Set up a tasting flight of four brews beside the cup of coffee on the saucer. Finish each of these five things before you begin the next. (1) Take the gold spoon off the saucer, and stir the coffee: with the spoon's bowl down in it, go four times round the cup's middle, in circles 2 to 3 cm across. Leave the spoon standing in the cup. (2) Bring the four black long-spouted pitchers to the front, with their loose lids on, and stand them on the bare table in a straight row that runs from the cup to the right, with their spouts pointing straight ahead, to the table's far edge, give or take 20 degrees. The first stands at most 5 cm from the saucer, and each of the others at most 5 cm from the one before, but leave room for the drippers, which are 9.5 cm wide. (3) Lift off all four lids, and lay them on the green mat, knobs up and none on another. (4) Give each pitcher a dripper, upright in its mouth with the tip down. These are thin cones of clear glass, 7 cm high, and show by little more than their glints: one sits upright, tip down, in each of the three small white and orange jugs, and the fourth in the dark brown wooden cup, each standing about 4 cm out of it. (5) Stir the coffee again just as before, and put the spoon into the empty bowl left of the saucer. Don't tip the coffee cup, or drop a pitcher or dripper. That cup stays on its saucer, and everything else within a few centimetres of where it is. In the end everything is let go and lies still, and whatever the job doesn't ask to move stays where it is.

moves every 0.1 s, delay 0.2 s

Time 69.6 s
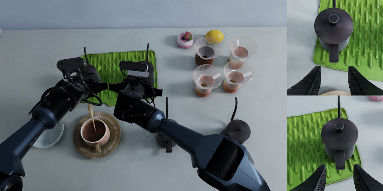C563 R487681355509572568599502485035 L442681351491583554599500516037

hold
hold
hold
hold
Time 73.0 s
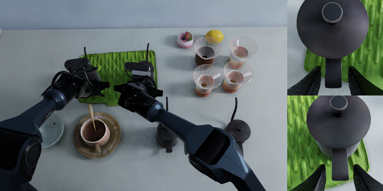C563 R489698360509582556599501484035 L441698357493591541599500516037

R501500500500500500479 L500500500500500500479
R501500500500500499483 L500500500500500500484
R501500500500500499483 L500500500500500500484
R501500500500500500483 L500500500500500500484
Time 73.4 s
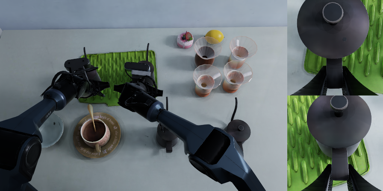C563 R488698360508582556599501484017 L441698357493591541599500516017

R501492499
R502483499
R510474497 L501492499
R517466494500498500490 L501484498
R526463492501497501490 L510480491500501500490
R532463493503497501490 L518476484501502499490
R532466494504496502490 L528478479502504499490
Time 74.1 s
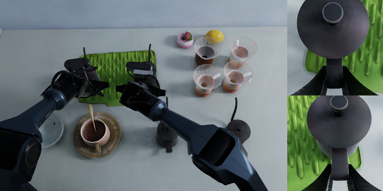C563 R493693356510584553599497486017 L440698356492592539599502516017

R531469494504495503490 L533482476503504498490
R530469493504494503490 L533487473502504498490
R530470492504494503490 L532488473502504499490
R529474488504495503490 L531488474502504500490
